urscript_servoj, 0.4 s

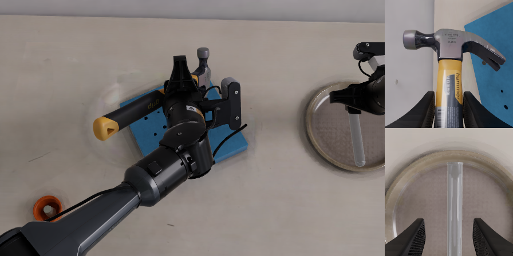R joints -14 122 -95 3 52 -8, 486 -349 83, 28 2 -96, 1 -100 -2, 43. L joints -47 128 -102 52 49 10, 474 3 158, 77 10 -63, -63 -4 -78, 27. Camera 86 -24 886, 39 1 -92, 1 -100 0
servoj([-0.2475, 2.1332, -1.6549, 0.0501, 0.9034, -0.1448]) # right
rq_move(145) # right
servoj([-0.8178, 2.2255, -1.7827, 0.9037, 0.8565, 0.1797]) # left
rq_move(187) # left

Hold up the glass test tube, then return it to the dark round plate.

servoj([-0.2627, 2.1205, -1.6669, 0.0422, 0.9000, -0.1397]) # right
rq_move(141) # right
servoj([-0.9598, 2.2885, -1.9888, 0.9115, 0.8993, 0.8128]) # left
rq_move(255) # left
